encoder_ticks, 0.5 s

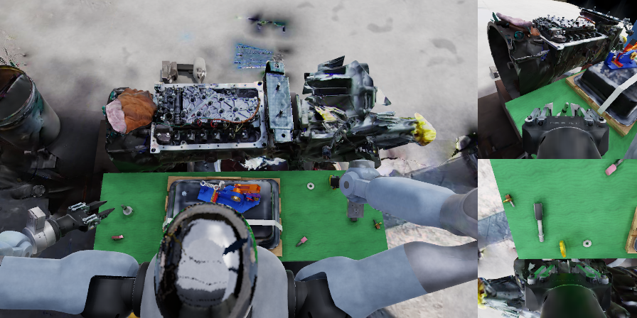R joints -86 -41 22 127 -44 9 -26, 381 -359 606, 36 -8 -93, 0 100 -9, 20. L joints 53 27 49 -113 -80 -39 28, 252 378 602, 59 -56 -59, -58 -80 18, 38. Camera -28 -38 1726, 38 1 -92, 6 -100 1
1066,1583,2295,3497,1552,2149,1747,20,2654,2355,2605,757,1132,1608,2367,38

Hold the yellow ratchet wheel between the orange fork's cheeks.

1101,1651,2169,3465,1321,2105,1897,20,2605,2282,2662,767,1323,1623,2201,38
